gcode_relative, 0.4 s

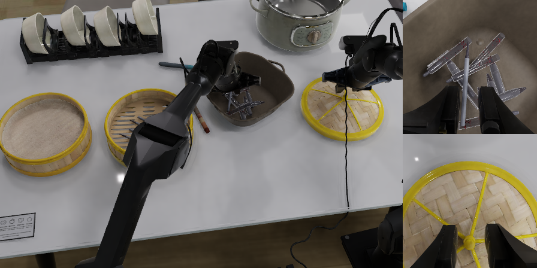R 431 -354 74, 44 -6 -90, -15 -99 -1, 24. L 487 -63 66, 37 -27 -89, -32 -94 15, 16. Camera -298 165 966, 59 -12 -80, -18 -98 1

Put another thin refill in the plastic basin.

T1 G91 G1 X0.0 Y0.0 Z0.0 A0.0 B0.0 C0.0 S23.8
T2 G91 G1 X-15.5 Y37.5 Z41.2 A-1.8 B5.1 C9.5 S21.3
